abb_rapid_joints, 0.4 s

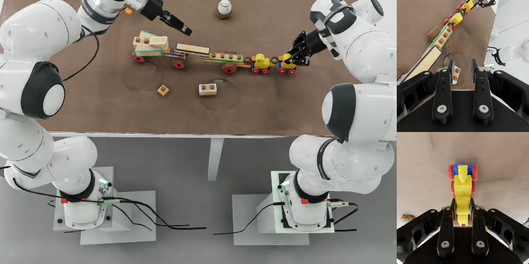R joints -25 -14 17 -145 44 121 61, 436 -344 87, 6 51 -86, -99 11 -1, 27. L joints 16 0 -41 -119 -60 111 56, 452 26 216, -23 -79 -57, -67 -30 68, 30. Camera -275 -21 1153, 36 0 -93, 1 -100 0
T_ROB_R: MoveAbsJ [-25.3,-13.9,17.3,-145.0,44.0,121.4,60.8], vmax, fine, tool0;
T_ROB_R: g_MoveTo 26.8;
T_ROB_L: MoveAbsJ [16.2,0.0,-41.1,-118.8,-60.0,110.5,56.0], vmax, fine, tool0;
T_ROB_L: g_MoveTo 29.9;

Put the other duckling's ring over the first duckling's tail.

T_ROB_R: MoveAbsJ [-25.2,-12.2,17.5,-145.4,44.7,123.2,59.1], vmax, fine, tool0;
T_ROB_R: g_MoveTo 0.5;
T_ROB_L: g_MoveTo 29.8;
